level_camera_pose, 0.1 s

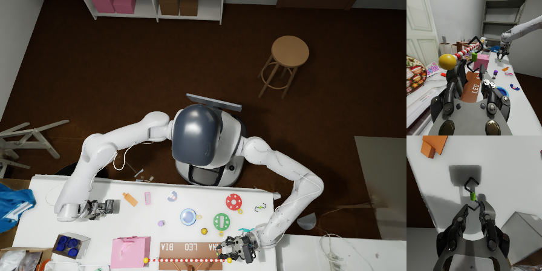R -552 1279 6, 16 99 -2, 2 -2 -100, 26. L 69 1107 -170, -94 -23 -27, -25 -9 96, 26. Camera 1340, 0 95 32, 100 0 0
R362820251516599498502498400026 L517777207406477473475491596026

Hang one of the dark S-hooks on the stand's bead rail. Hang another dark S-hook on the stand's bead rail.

R362820251516599498502498400000 L517777207406477473475491596000
